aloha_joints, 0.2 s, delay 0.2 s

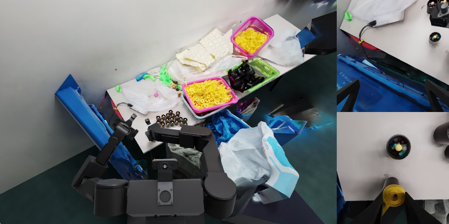R joints -58 2 93 -73 -72 -44 65, 439 74 52, 12 7 -99, 50 -87 0, 31. L joints 22 -34 -26 111 22 -4 -82, 448 231 191, 58 1 -81, -49 -80 -36, 99. Camera -117 -4 1301, 52 -1 -86, -2 -100 1
[0.391, -0.602, -0.461, 1.941, 0.392, -0.069, -1.439, 0.99, -1.008, 0.036, 1.623, -1.273, -1.260, -0.769, 1.126, 0.31]

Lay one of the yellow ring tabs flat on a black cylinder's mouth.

[0.395, -0.599, -0.462, 1.944, 0.391, -0.067, -1.447, 0.99, -1.004, 0.030, 1.624, -1.258, -1.260, -0.762, 1.123, 0.26]
